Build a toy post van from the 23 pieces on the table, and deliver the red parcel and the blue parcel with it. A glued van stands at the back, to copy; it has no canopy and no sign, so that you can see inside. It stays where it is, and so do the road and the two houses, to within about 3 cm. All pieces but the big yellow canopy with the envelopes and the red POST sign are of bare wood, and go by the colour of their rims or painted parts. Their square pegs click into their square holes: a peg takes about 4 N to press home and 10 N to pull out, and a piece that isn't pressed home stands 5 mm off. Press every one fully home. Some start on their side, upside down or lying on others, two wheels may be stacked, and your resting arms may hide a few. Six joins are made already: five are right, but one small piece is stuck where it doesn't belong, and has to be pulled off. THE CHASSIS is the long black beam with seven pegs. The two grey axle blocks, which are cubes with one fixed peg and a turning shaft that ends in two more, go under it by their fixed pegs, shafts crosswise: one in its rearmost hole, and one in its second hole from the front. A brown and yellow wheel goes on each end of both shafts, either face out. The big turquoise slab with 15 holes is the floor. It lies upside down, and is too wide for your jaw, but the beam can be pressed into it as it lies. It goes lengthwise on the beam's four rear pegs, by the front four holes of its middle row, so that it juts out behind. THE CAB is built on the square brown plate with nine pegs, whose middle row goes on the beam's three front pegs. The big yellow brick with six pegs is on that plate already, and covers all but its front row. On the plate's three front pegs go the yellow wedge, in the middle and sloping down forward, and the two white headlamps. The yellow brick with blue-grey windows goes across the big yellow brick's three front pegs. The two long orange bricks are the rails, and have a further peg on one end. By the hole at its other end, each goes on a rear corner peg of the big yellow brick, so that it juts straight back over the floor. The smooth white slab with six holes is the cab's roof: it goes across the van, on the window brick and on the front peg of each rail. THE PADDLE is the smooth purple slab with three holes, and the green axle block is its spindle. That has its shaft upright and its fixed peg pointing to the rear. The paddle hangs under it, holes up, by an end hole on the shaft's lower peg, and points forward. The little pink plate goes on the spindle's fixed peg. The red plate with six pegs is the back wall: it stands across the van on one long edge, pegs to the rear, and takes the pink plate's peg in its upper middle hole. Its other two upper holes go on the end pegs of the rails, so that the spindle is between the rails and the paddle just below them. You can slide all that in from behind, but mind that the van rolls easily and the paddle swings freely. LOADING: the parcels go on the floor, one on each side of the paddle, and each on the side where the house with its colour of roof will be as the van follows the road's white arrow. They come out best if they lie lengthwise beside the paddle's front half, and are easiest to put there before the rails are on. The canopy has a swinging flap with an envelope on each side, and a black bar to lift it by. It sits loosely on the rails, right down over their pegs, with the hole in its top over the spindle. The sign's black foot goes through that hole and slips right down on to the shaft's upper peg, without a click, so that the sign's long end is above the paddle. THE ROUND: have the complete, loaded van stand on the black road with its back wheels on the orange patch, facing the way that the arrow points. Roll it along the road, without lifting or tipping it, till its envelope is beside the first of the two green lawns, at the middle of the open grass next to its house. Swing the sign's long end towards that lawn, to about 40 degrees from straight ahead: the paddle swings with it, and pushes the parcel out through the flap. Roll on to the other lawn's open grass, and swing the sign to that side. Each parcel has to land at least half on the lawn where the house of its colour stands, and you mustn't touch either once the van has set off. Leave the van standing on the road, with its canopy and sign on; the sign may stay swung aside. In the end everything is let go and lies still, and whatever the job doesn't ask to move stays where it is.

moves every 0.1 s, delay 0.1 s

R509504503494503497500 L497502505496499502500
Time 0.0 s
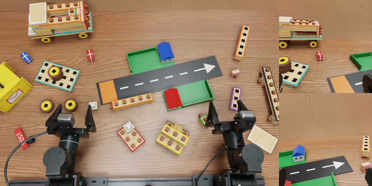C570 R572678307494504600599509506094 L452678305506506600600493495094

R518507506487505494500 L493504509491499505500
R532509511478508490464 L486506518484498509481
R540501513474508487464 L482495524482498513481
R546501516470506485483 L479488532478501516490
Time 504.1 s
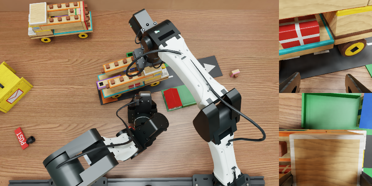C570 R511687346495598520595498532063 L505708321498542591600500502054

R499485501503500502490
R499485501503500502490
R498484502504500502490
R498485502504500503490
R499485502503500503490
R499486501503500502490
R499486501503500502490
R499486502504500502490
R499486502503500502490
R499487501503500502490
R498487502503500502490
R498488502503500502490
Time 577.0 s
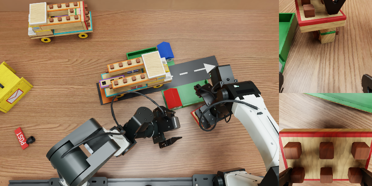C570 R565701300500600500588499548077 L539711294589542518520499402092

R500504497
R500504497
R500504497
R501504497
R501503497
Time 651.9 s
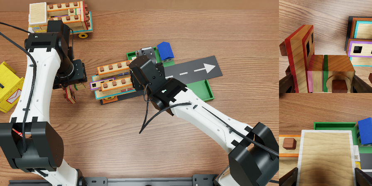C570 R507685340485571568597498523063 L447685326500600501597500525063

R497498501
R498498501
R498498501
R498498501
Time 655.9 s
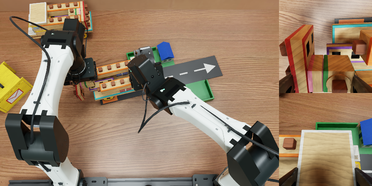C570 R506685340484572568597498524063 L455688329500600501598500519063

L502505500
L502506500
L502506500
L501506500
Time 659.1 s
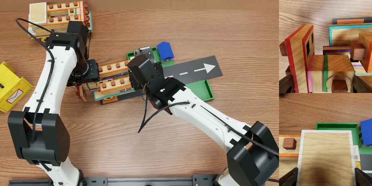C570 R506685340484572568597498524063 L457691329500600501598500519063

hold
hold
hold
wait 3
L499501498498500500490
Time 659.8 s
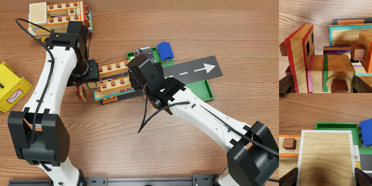C570 R506685340484571568597498524063 L457691329499600501598500519063

L499502496497500500490
L500502496
L500502497
L500502498
L500502498
L500502498
L500502498
L500502498
L500502498
L500502498
L500502498
hold
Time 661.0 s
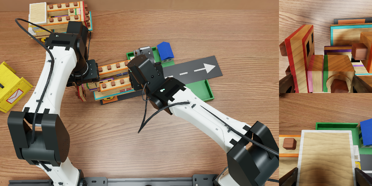C570 R506685340484571568597498525063 L456691329499600501598501519063

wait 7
L500503499
L500504499
L501504499
L501505499
L500506499
L500507499
L500508498
L500509498498501500490
L500509497
L500509497
L500509498
L500509497
L500509498
L500509497
L500509497
L500509498
L500509497
L500509498
L500509498
L500509498
L500509498
L500506499
L500503500500500500490
L500499500
L500496500
L498494501
L496492501
L496490505
L494489507503501499490
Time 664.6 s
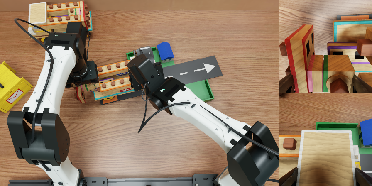C570 R505685340484571568597498525063 L455691327499600497598502519063

L495491507504501499490
L498493508505501500490
L501495508505501500490
L503497507505500500490
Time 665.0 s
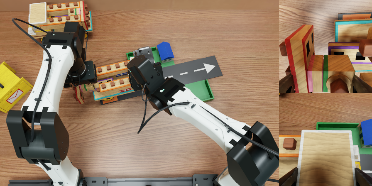C570 R505685340484571568597498525063 L455691327500600497598501519063

L503497506504500500490
L503497506504500500490
L503497506504501500490
L503497506504501500490
L503497506504500500490
L503497506504500500490
L502497506504500500490
L501497505504500500490
L501497505503500500490
L501497505503500500490
L501497505503500500490
L501497505503500500490
L501497504
L501497504
L501497504
L501497504
L501497503
L501497503
L501497503
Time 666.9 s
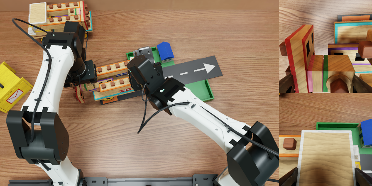C570 R505685340484571568597498525063 L455691328500600498598501519063

L501497502
L502497502
L502497502
L501497501
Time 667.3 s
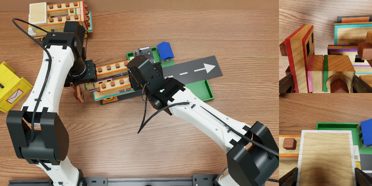C570 R505685340484571568597498525063 L455691328500600498598501519063

L501497501
L501497501
L501498501
L500498500
L500498500
L500498500
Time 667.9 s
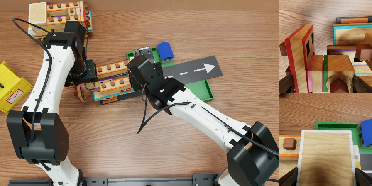C570 R505685340484571568597498525063 L455691329499600500598500519063

L500498498
L500498497
L500498497
L502499496499502500490
L504500495499503500490
L505501497499503500490
L505502498
L505502498
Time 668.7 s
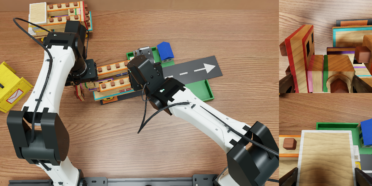C570 R505685340484571568597498525063 L455691329498600500598501518063

L505502498
L505502498
L505502498
L504502498
L503502498
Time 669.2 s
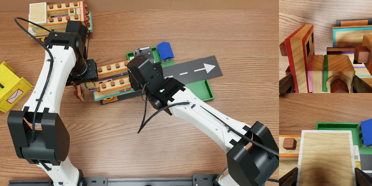C570 R505685340484571568597498525063 L455691329498600501598502518063

L503502498
L503502498
L503502498
L502501498
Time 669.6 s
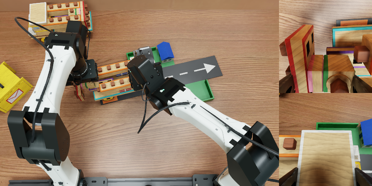C570 R505685340484571568597498525063 L455691329498600501599502517063

L502501498
L502501499
L502501499
L501501499
L501501499
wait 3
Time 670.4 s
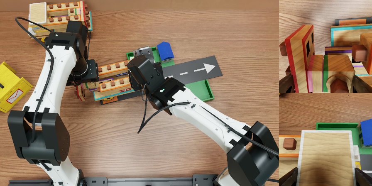C570 R505685340484571568597498525063 L456691329499600500599501517063

hold
hold
hold
L497501502
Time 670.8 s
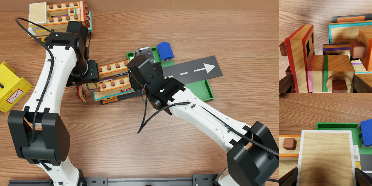C570 R505685340484571568597498525063 L457691328500600499599500516063

L496501502
L497501500
L498500499501499502490
L498500499
hold
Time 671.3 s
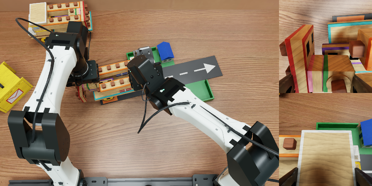C570 R505685340484571568597498525063 L457691328500600499599500516063

hold
hold
hold
hold
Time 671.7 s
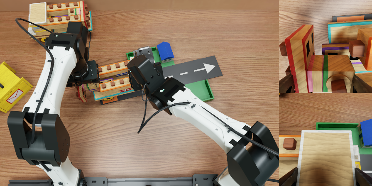C570 R505685340484571568597498525063 L457691328500600500599500516063

hold
hold
hold
L497501502500508501490
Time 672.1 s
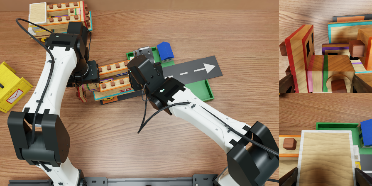C570 R505685340484571568597498525063 L457691328500600500599500517063

L494502504500517501490
L495502504500516501490
L495501503500511501490
L495501503500506501490
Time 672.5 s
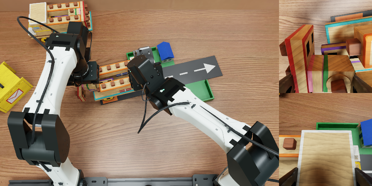C570 R505685340484571568597498525063 L457691329500600500600500506063

L495502503499504500490
L495502502
L495501503
L497501503
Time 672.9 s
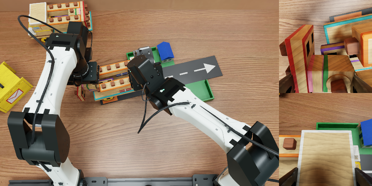C570 R505685340484571568597498525063 L457691329500600501600500502063

L497501503
L497501503
L497501503
L497501503
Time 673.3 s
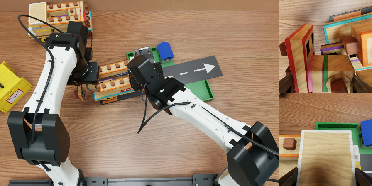C570 R505685340484571568597498525063 L457691329501600500600499501063

L498501503
L498501502
L498501502
L497501502
L497501501
L498501501
L498501501
L498501501
L498501501
L498501501
L498501501
L498500501501498502490
L497500502
L497500502
L497500502
L498499502
L498500502
L497499502
L498499502
L498500502
L497500502
L497499502
L498500501
L498500502
L498500502
L497500502
L498500503501509502490
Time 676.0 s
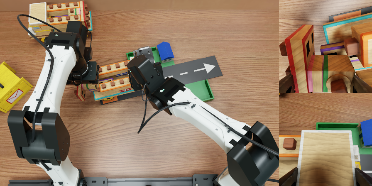C570 R505685340484571568597498525063 L457691329501600499600499501063

L498501504501519502490
L498501504501518502490
L498501503501512502490
L498501502501507502490
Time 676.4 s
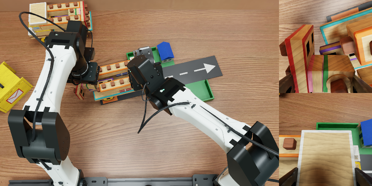C570 R505685340484571568597498525063 L457691329501600500599499488063

L498501502500504502490
L497501502500503502490
L498501502
L498501502
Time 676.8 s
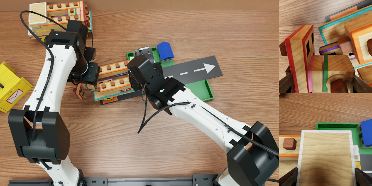C570 R505685340484571568597498525063 L457691330501600499599499486063

L498501502
L498501502
L498501502
L498501502
L498501502
L498501502
L498502502
L497503502
L498504502
L498504501
L498505501
L498506501
L497507501
L497509500
L497509500
L497509500
L497509500
L497509500
L497509500
L497508500
L497509500
L497509500
L497509500
L497509500
L497509500
L497509500
L497509500
L499505499
L500502499
L500498499
L500495500
L498493500
L496491502
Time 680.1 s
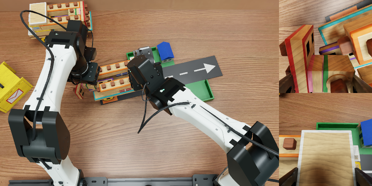C570 R505685340484571568597498525063 L457691330501600499599499485063

L492490503
L490488504
L489488505503500501490
L494490504503500501490
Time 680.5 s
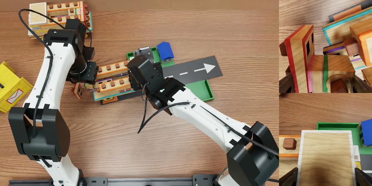C570 R505685340484572568597498525063 L454691330499600497599501486063

L502491504504501499490
L507492504505502498490
L510494503504502498490
L510494502504502498490
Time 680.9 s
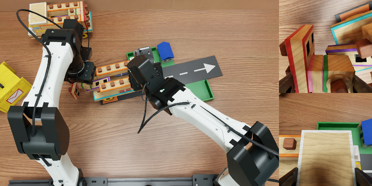C570 R505685339484572568597499525063 L453692330498600497599502487063

L509494502504501498490
L508494501503501498490
L509494500503501498490
L509494500503501498490
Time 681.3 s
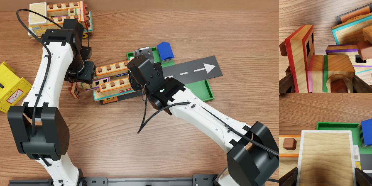C570 R505685340484572568597498525063 L452692331497600498599503487063

L509494500503501497490
L509494499502501497490
L508494499502501497490
L507494499502501498490
L507494499502501497490
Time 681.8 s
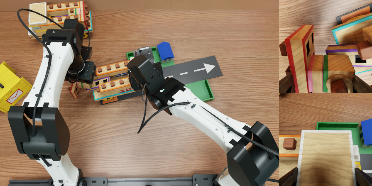C570 R505685340484572568597498525063 L453692331497600498599503486063

L506495499
L502496499
L499498499
L497498500
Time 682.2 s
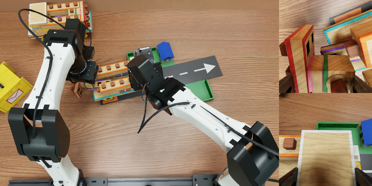C570 R505685340484572568597498525063 L455691331500600499599500485063

L496498500
L496498500
L497498500
L497498500
L498499500
